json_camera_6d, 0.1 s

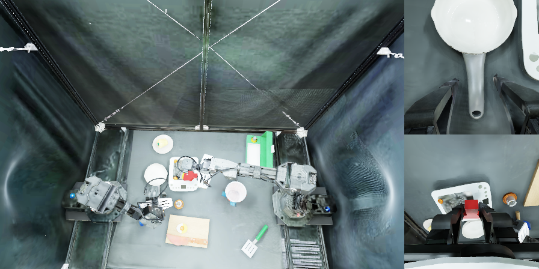R -5 200 1144, -27 35 90, -21 89 -41, 22. L -229 304 1219, -15 -34 93, 98 -16 9, 44. Camera 1263, 3 -43 -90
{"right": {"position": [-0.005, 0.200, 1.144], "rotation": [0.940, 0.297, 0.165, -0.209, 0.888, -0.409], "gripper": 0.022}, "left": {"position": [-0.229, 0.304, 1.219], "rotation": [-0.117, -0.927, -0.356, 0.982, -0.161, 0.095], "gripper": 0.044}}

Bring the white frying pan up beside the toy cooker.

{"right": {"position": [-0.011, 0.209, 1.157], "rotation": [0.935, 0.299, 0.190, -0.199, 0.888, -0.415], "gripper": 0.000}, "left": {"position": [-0.229, 0.304, 1.219], "rotation": [-0.117, -0.927, -0.356, 0.982, -0.160, 0.095], "gripper": 0.044}}
